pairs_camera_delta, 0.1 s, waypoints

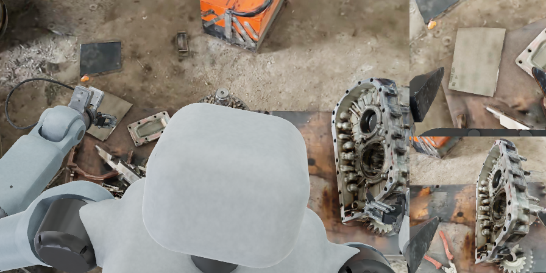R 421 117 1164, -1 -49 87, 100 -4 -1, 101. L -302 -74 1463, 9 -17 98, 92 39 -2, 91. Camera 1468, 0 -39 -92

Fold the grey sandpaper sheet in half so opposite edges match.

done
